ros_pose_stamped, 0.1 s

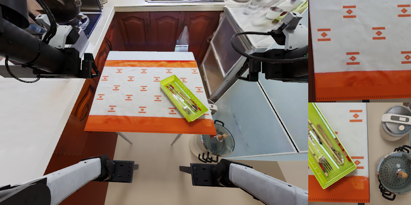R 271 -266 313, 47 3 -88, 1 -100 -2, 98. L 275 271 310, 46 -1 -89, 0 -100 1, 98. Camera 31 26 558, 49 3 -87, 4 -100 -2
right_pose: {position: {x: 0.2713, y: -0.2659, z: 0.3132}, orientation: {x: -0.970, y: -0.002, z: -0.244, w: 0.013}}
right_gripper: {position: 0.0982}
left_pose: {position: {x: 0.2747, y: 0.2714, z: 0.3103}, orientation: {x: 0.971, y: -0.002, z: 0.238, w: 0.004}}
left_gripper: {position: 0.0982}

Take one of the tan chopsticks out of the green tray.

right_pose: {position: {x: 0.2752, y: -0.2624, z: 0.3090}, orientation: {x: -0.971, y: 0.021, z: -0.236, w: 0.023}}
right_gripper: {position: 0.0597}
